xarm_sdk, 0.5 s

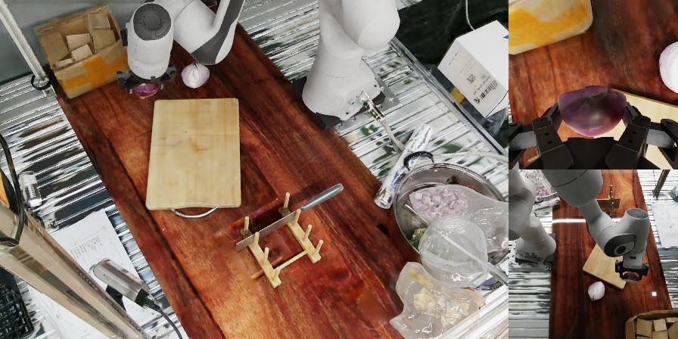R 448 -199 125, 8 -38 -92, -97 17 -15, 68. Camera 578 556 1000, -25 -41 -88, -87 49 2
arm.set_servo_cartesian([448.0, -198.8, 124.9, -170.8, -20.9, -103.2])
arm.set_gripper_position(677)

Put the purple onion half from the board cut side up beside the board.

arm.set_servo_cartesian([457.0, -244.2, 110.1, -171.6, -43.3, -100.5])
arm.set_gripper_position(278)
